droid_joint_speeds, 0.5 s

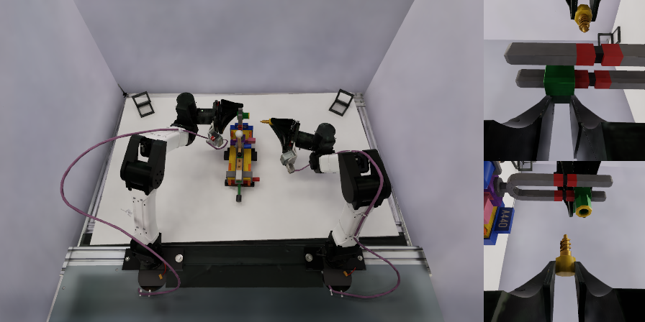R joints 8 106 46 65 -67 -89, 420 -109 203, 28 96 4, -8 -2 100, 22. L joints -16 121 80 46 76 85, 467 12 231, -3 -100 1, -2 -1 -100, 20. Camera -184 -1 961, 51 1 -86, 0 -100 -1

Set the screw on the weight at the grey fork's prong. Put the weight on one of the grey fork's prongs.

[0.07, 0.01, 0.03, -0.04, 0.07, -0.02, 1.00, 0.00, 0.04, -0.03, 0.07, 0.00, 0.00, 1.00]
